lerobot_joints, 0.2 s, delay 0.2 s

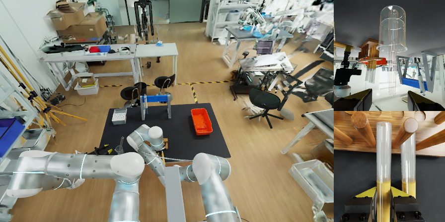R joints 29 76 -50 90 -14 208 -51, 533 60 24, 7 0 -100, 3 -100 0, 19. L joints 109 93 68 108 -36 19 -108, 553 446 160, 57 -81 -14, 82 57 0, 44. Camera -112 23 1243, 69 -5 -72, -8 -100 -1
{"right_j1.pos": 29.2, "right_j2.pos": 75.6, "right_j3.pos": -49.9, "right_j4.pos": 89.6, "right_j5.pos": -14.3, "right_j6.pos": 208.2, "right_j7.pos": -51.0, "right_grip.pos": 22, "left_j1.pos": 109.3, "left_j2.pos": 93.1, "left_j3.pos": 68.0, "left_j4.pos": 108.1, "left_j5.pos": -35.7, "left_j6.pos": 18.7, "left_j7.pos": -108.4, "left_grip.pos": 52}

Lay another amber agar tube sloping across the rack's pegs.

{"right_j1.pos": 29.1, "right_j2.pos": 75.6, "right_j3.pos": -49.9, "right_j4.pos": 89.6, "right_j5.pos": -14.3, "right_j6.pos": 208.2, "right_j7.pos": -51.0, "right_grip.pos": 39, "left_j1.pos": 109.3, "left_j2.pos": 93.1, "left_j3.pos": 68.0, "left_j4.pos": 108.1, "left_j5.pos": -35.7, "left_j6.pos": 18.7, "left_j7.pos": -108.4, "left_grip.pos": 53}
